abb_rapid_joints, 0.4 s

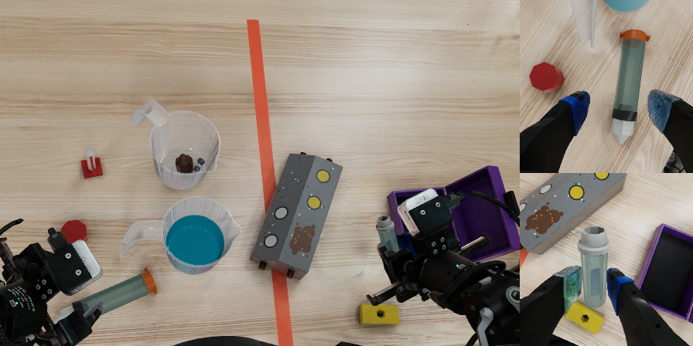R joints -20 44 -31 120 24 -21 -39, 210 -122 117, 58 20 -79, 40 -92 6, 19. L joints 10 -72 41 77 -21 -29 -22, 180 253 71, 35 -56 -75, -86 -51 -2, 48. Camera 1 202 865, 37 -20 -91, -8 -98 18
T_ROB_R: MoveAbsJ [-19.8,44.2,-31.3,119.6,24.0,-20.9,-39.1], vmax, fine, tool0;
T_ROB_R: g_MoveTo 19.1;
T_ROB_L: MoveAbsJ [10.4,-71.9,40.7,76.8,-21.0,-29.0,-21.9], vmax, fine, tool0;
T_ROB_L: g_MoveTo 48.5;

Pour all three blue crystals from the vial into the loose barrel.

T_ROB_R: g_MoveTo 0.0;
T_ROB_L: MoveAbsJ [8.6,-72.3,41.5,81.1,-19.1,-30.3,-15.1], vmax, fine, tool0;
T_ROB_L: g_MoveTo 48.3;
